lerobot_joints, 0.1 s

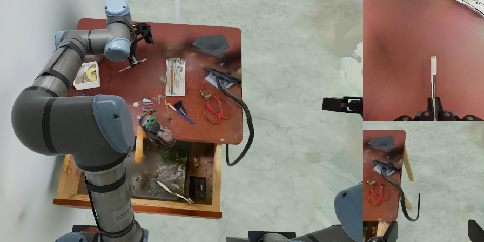R joints -73 -53 -111 -78 82 15, 368 -371 425, 49 0 -87, -1 -100 -1, 88. L joints -85 -127 -81 -63 90 63, 710 231 52, -1 0 -100, -85 -52 0, 6. Camera 74 8 1012, 37 1 -93, 3 -100 0
{"right_j1.pos": -73.0, "right_j2.pos": -52.8, "right_j3.pos": -110.7, "right_j4.pos": -78.4, "right_j5.pos": 82.0, "right_j6.pos": 15.4, "right_grip.pos": 100, "left_j1.pos": -85.1, "left_j2.pos": -126.7, "left_j3.pos": -80.6, "left_j4.pos": -62.8, "left_j5.pos": 90.0, "left_j6.pos": 62.9, "left_grip.pos": 7}

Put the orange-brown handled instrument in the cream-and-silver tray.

{"right_j1.pos": -73.0, "right_j2.pos": -52.8, "right_j3.pos": -110.7, "right_j4.pos": -78.4, "right_j5.pos": 82.0, "right_j6.pos": 15.4, "right_grip.pos": 100, "left_j1.pos": -90.6, "left_j2.pos": -122.9, "left_j3.pos": -82.4, "left_j4.pos": -64.8, "left_j5.pos": 89.9, "left_j6.pos": 31.0, "left_grip.pos": 0}
